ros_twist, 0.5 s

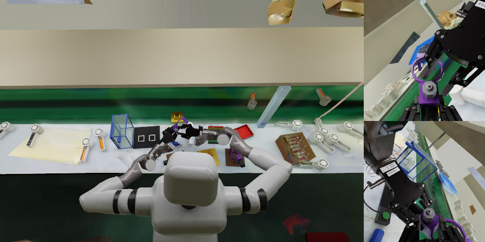R 435 32 186, 26 95 -16, 70 -7 71, 32. L 456 63 158, 81 -59 0, -47 -65 -60, 30. Camera -139 25 1234, 52 -1 -85, -1 -100 0

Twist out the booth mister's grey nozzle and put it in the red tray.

right_twist: {linear: {x: 0.007, y: 0.028, z: -0.006}, angular: {x: 0.00, y: 0.00, z: 0.00}}
right_gripper: {position: 0.028}
left_twist: {linear: {x: 0.000, y: 0.000, z: 0.001}, angular: {x: 0.00, y: 0.00, z: 0.00}}
left_gripper: {position: 0.000}
